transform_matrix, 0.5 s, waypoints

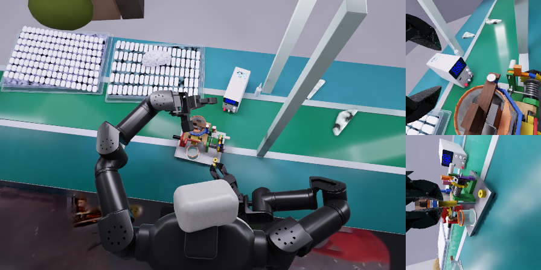R 332 -42 175, 73 40 -55, -48 88 0, 13. L 628 -11 232, 36 -62 -70, 7 76 -64, 75. Camera 49 -5 1389, 34 2 -94, 5 -100 0
right matrix: -0.480 -0.482 0.733 0.332 -0.267 0.876 0.401 -0.042 -0.836 -0.003 -0.549 0.175; gripper: 0.013
left matrix: -0.930 0.065 0.363 0.628 -0.187 0.764 -0.618 -0.011 -0.317 -0.642 -0.698 0.232; gripper: 0.075

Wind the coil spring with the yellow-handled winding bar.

right matrix: -0.494 -0.457 0.740 0.341 -0.238 0.889 0.391 -0.043 -0.837 0.017 -0.548 0.171; gripper: 0.000
left matrix: -0.929 0.065 0.363 0.628 -0.188 0.764 -0.618 -0.011 -0.318 -0.642 -0.698 0.232; gripper: 0.076
